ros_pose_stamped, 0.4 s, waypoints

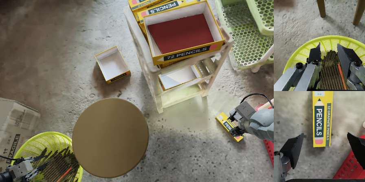R 484 -307 123, 16 -2 -99, 61 -79 11, 67. L 291 497 311, 44 -32 -84, -82 -53 -22, 26. Camera 301 3 1071, 35 17 -92, 6 -99 -16
right_pose: {position: {x: 0.4843, y: -0.3074, z: 0.1234}, orientation: {x: 0.942, y: 0.325, z: 0.073, w: 0.033}}
right_gripper: {position: 0.0673}
left_pose: {position: {x: 0.2913, y: 0.4975, z: 0.3109}, orientation: {x: 0.828, y: -0.484, z: 0.280, w: 0.028}}
left_gripper: {position: 0.0257}

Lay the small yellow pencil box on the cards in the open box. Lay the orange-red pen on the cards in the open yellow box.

right_pose: {position: {x: 0.4871, y: -0.3091, z: 0.0808}, orientation: {x: 0.942, y: 0.324, z: 0.076, w: 0.035}}
right_gripper: {position: 0.0683}
left_pose: {position: {x: 0.2137, y: 0.5679, z: 0.2464}, orientation: {x: 0.859, y: -0.431, z: 0.274, w: 0.029}}
left_gripper: {position: 0.0260}
